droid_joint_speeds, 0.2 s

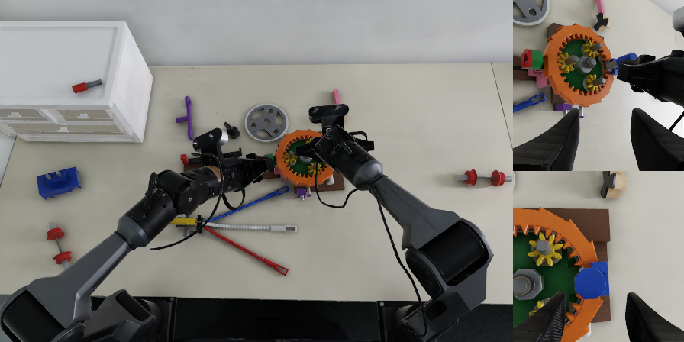R joints 34 103 -77 -25 54 44, 378 -136 158, 40 -15 -90, -1 -99 16, 41. L joints -37 77 -58 -21 29 -32, 290 35 263, 49 -57 -66, -1 -76 65, 35. Camera -11 4 989, 37 5 -93, 2 -100 -4

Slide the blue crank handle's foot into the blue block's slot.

[-0.08, 0.17, 0.07, -0.06, -0.24, 0.05, 0.57, 0.00, 0.00, 0.00, 0.00, 0.00, 0.00, 0.65]
